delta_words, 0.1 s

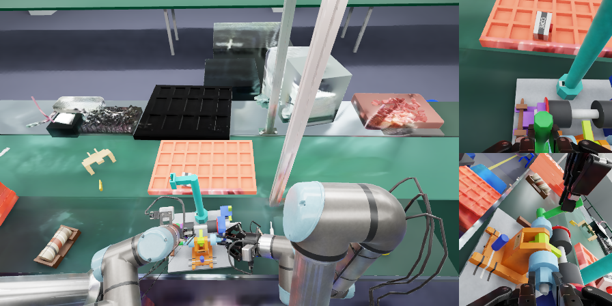R -33 895 388, -84 44 31, -8 -68 73, 23. L -188 838 390, -3 87 50, 100 -2 10, 20. Camera 974, 0 73 68, 100 0 0

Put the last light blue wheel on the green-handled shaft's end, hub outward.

R left 4 close 23 L right 0 close 20
